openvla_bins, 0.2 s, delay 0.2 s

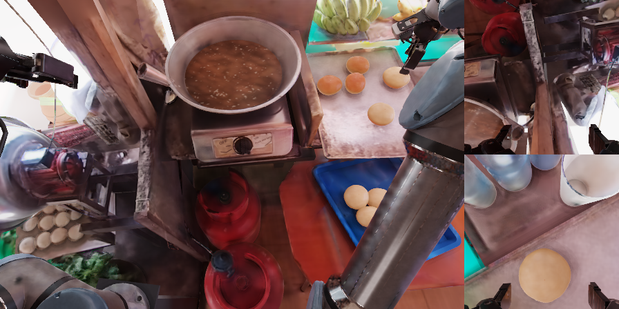R 547 -286 849, 5 47 88, -45 80 -40, 87. L -320 -129 476, 8 1 100, -100 -5 8, 88. Camera 842, -5 -47 -88

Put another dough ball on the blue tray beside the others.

128 128 128 128 128 128 254 128 128 128 128 128 128 255
